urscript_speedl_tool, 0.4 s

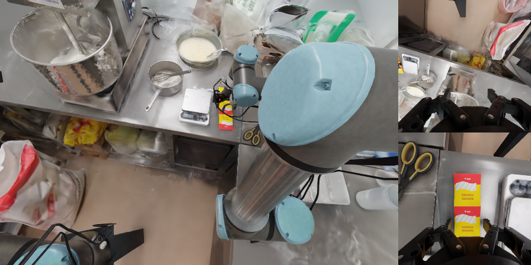R 197 729 484, 0 100 1, -100 0 4, 78. L -408 323 247, -6 89 46, -99 2 -16, 88. Camera 740, 9 90 42, 100 -10 0

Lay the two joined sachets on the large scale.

speedl(in_tool([0.000, 0.000, -0.002, 0.00, 0.00, 0.00]), a=5) # right
rq_move(29) # right
speedl(in_tool([0.000, 0.000, 0.000, 0.00, 0.00, 0.00]), a=5) # left
rq_move(0) # left
